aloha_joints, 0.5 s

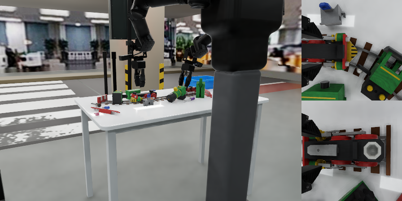R joints 95 -167 -47 -42 126 -4 -51, 571 -142 75, -3 26 -97, -100 -9 0, 53. L joints -92 29 -122 -72 -141 -36 49, 542 231 111, 0 -3 -100, 100 7 0, 45. Camera -729 828 344, 86 -46 -23, -47 -88 0
[-1.603, 0.502, -2.126, -1.250, -2.455, -0.632, 0.847, 0.46, 1.661, -2.914, -0.814, -0.732, 2.196, -0.074, -0.886, 0.54]

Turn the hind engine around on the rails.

[-1.603, 0.502, -2.126, -1.250, -2.455, -0.632, 0.847, 0.46, 1.718, -2.953, -0.816, -0.636, 2.196, -0.047, -0.894, 0.54]
